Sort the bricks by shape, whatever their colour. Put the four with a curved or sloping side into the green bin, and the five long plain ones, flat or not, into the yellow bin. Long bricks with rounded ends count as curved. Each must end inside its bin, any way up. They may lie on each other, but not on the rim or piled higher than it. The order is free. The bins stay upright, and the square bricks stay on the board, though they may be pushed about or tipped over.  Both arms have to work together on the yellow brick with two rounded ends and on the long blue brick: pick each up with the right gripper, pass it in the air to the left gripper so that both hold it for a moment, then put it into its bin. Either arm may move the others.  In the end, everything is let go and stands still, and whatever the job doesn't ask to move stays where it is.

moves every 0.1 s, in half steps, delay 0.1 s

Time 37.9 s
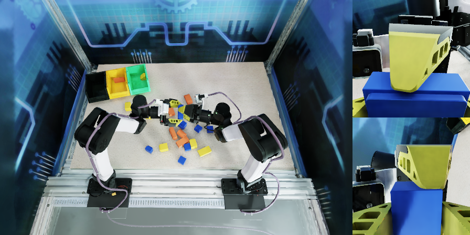C561 R499688363403495522501597525055 L504691362600500498499522402063

R497502495 L500492500
R506504494 L478490493
R516506492 L457490485
R544512487 L420490491504502499490
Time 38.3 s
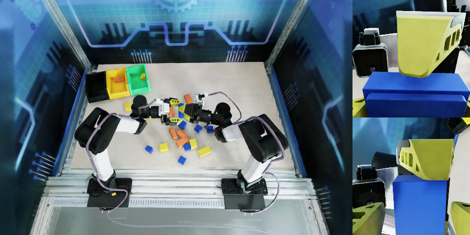C561 R499687362402495521500597525055 L504690363600499501501522403063

R570514487498500497500 L386490494507500500490
R578518491508514480500 L365498525507486510490
R571516491520526465500 L361512544506472520490
R558524493526530442500 L367518567509458535490
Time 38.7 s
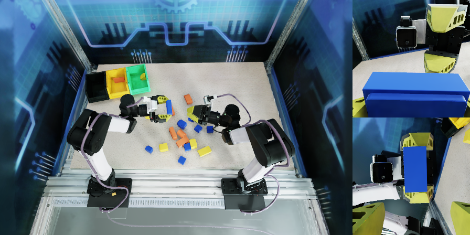C561 R511686361404498527506595530055 L485689372599502515514525404063

R557552503523536422500 L373526580508450545490
R560586518514536405500 L375536590504446557490
R565596526509534391500 L372540597502444564490
R572594522507522377500 L368566595490448572490
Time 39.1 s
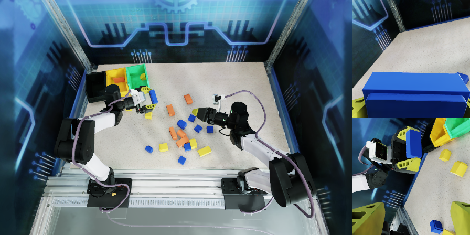C561 R517685361412520543540581543055 L466691389587521544535536414063

R576592510506510369500 L365584590480452578490
R580594497501492365500 L366584587473460583490
R582596486495478362500 L362588585467464584490
R585596484484462360505 L359582577458474585490
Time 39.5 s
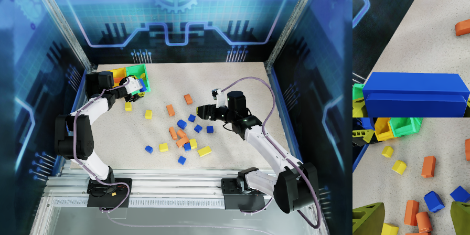C561 R525689366437558552577542547055 L448697409559551562540548422063

R587590479478450359505 L357572571454480586490
R590580474470438368500 L360566567449490579490
R596572467465432379500 L363568555445494573490
R587560464468446408500 L383568530448500551490
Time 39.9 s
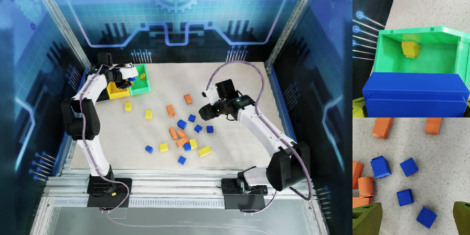C561 R534697369471588537577498564060 L428700430526577559530552420063

R573546461472462437500 L401566506454502533490
R551530461478476459500 L431556476462504515490
R533520471482486473500 L454542470471504507490
R524516479485492481500 L476528468478506500490
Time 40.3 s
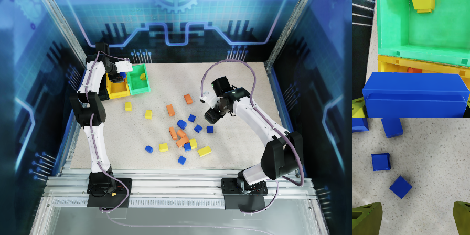C561 R540701366485595529565487575060 L416707435512587548524545414063

R519514482486494486500 L490520473484506498490
R518514483486496486500 L493520476486506497490
R518514483487496487500 L493520478488504496490
R516514485487498487500 L492518481489504495490
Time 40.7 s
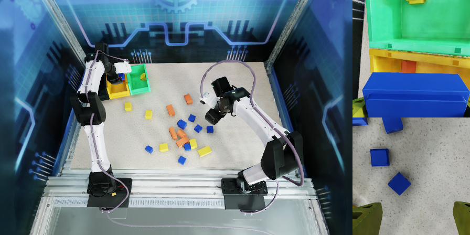C561 R540702366486595528564487576060 L416707434511588546522543412063

R516514485487498487500 L493518483489504495490
R516512485487498487500 L494518484491504494490
R516512485487498487500 L494518484491504494490
R516512485485498488500 L494518484491504494490
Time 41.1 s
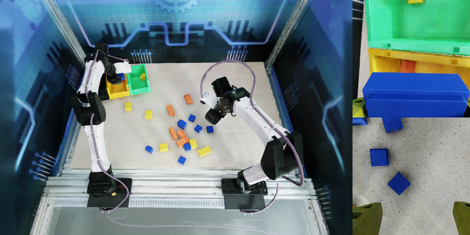C561 R540702366486595529564487576060 L416707434511588546522542412063

R516514485485498488500 L493518483491504494490
R516514485485498488500 L493518483491504494490
R516514485485498488500 L494518484491504494490
R516514485485498488500 L493518483491504494490
R516514485485498488500 L494518484491504494490
R516514485485498488500 L493518483491504494490
R516514485487498487500 L493518483491504494490
R516512485488498489500 L494518484491504494490
R513508484490498492500 L494518484491502494490
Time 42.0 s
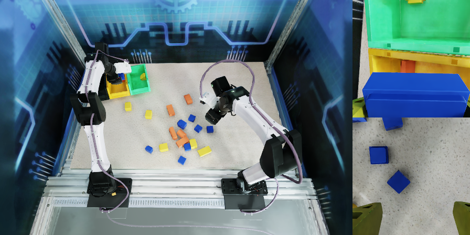C561 R541702366488596526563487576060 L416707434511588546522543412063

R510506486491498494500 L494518484491502494490
R509506489494500494500 L494518484491504494490
R508506490494500494500 L494518484491504494490
R508506490494500494500 L494518484491504494490
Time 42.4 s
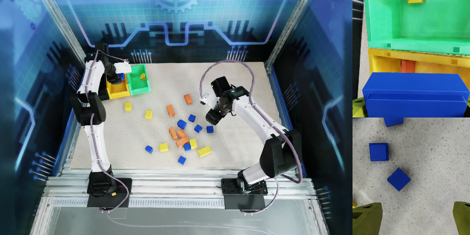C561 R541702365489596526563487577060 L416707434511588546522543412063

R509506489494500494500 L494518484491502494490
R509506489492500496500 L493518483491502494490
R509506489492500496500 L493518483491504494490
R504510478492502496500 L480534492489498505490
R499514469491502497500 L466550499487492513490
R486528440479518497510 L466590518486490519490
R478542409468534499510 L476624528486490522490
R468558380459552496517 L487630530487494513490
